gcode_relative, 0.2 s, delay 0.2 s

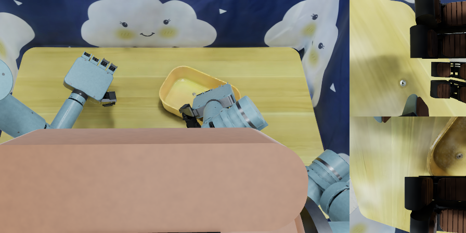R 356 -140 74, -58 -31 -75, -78 48 41, 145, tips -78 -43 124, -126 -205 90, -100 -217 86, -14 -81 61, 5 -92 53. L 497 195 79, 16 31 -94, 99 -2 16, 20, tips -72 82 100, -70 109 105, -48 122 106, -12 82 61, 8 92 53. Camera 8 -14 846, 44 -2 -90, -1 -100 1

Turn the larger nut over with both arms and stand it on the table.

T1 G91 G1 X0.0 Y1.5 Z-0.1 A0.0 B0.0 C0.0 S144.7
T2 G91 G1 X0.0 Y0.0 Z0.0 A0.0 B0.0 C0.0 S21.6
